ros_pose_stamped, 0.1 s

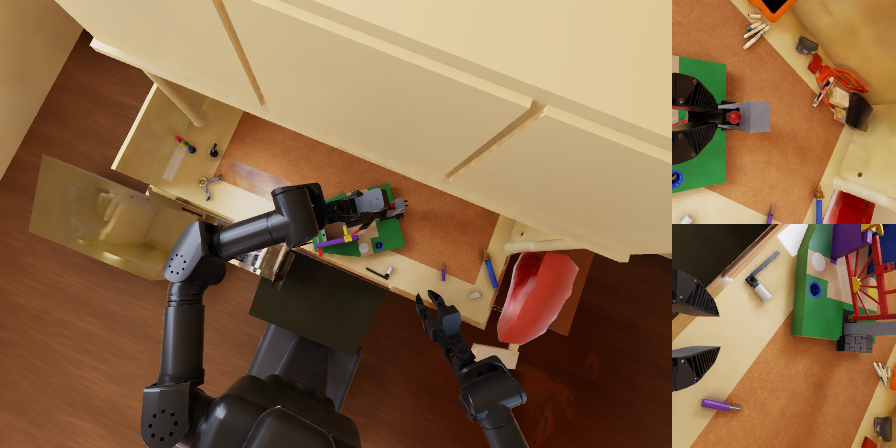R 421 -251 88, 49 42 -77, 65 -76 0, 28. L 606 -19 188, 40 -54 -74, -82 -57 -3, 10. Camera 413 46 1126, 11 4 -99, 38 -93 0
right_pose: {position: {x: 0.4207, y: -0.2511, z: 0.0883}, orientation: {x: -0.883, y: -0.324, z: -0.320, w: 0.119}}
right_gripper: {position: 0.0279}
left_pose: {position: {x: 0.6057, y: -0.0186, z: 0.1879}, orientation: {x: 0.824, y: -0.437, z: 0.324, w: 0.156}}
left_gripper: {position: 0.0099}

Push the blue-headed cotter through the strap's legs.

right_pose: {position: {x: 0.4238, y: -0.2662, z: 0.0946}, orientation: {x: -0.885, y: -0.323, z: -0.316, w: 0.110}}
right_gripper: {position: 0.0289}
left_pose: {position: {x: 0.6056, y: -0.0188, z: 0.1879}, orientation: {x: 0.825, y: -0.437, z: 0.324, w: 0.156}}
left_gripper: {position: 0.0000}
